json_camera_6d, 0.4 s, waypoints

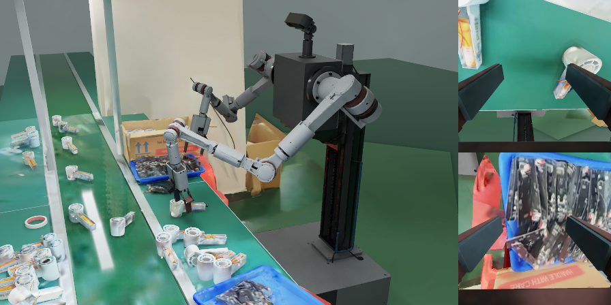R -177 4 2276, -25 94 24, -90 -13 -42, 78. L -172 204 1750, 9 83 55, -56 -42 72, 78. Camera 880, 0 -94 -34
{"right": {"position": [-0.177, 0.004, 2.276], "rotation": [0.359, 0.316, -0.878, -0.900, -0.133, -0.416], "gripper": 0.078}, "left": {"position": [-0.172, 0.204, 1.750], "rotation": [-0.826, 0.371, -0.426, -0.558, -0.421, 0.715], "gripper": 0.078}}

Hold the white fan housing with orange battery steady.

{"right": {"position": [-0.178, 0.006, 2.272], "rotation": [0.368, 0.315, -0.875, -0.896, -0.130, -0.424], "gripper": 0.078}, "left": {"position": [-0.206, 0.175, 1.849], "rotation": [-0.652, 0.531, -0.542, -0.739, -0.281, 0.613], "gripper": 0.078}}
